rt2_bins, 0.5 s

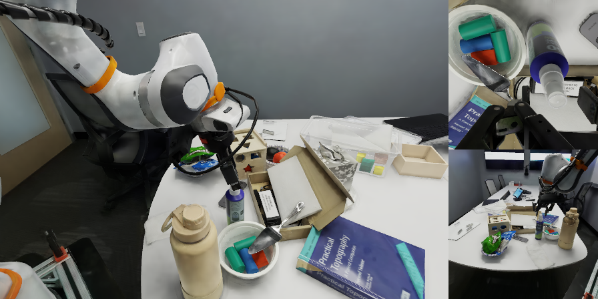R 452 -4 190, 21 -17 -96, 63 78 0, 57. Camera 122 -326 565, 58 62 -53, 71 -70 -5

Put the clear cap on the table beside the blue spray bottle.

0 128 128 128 128 129 128 243
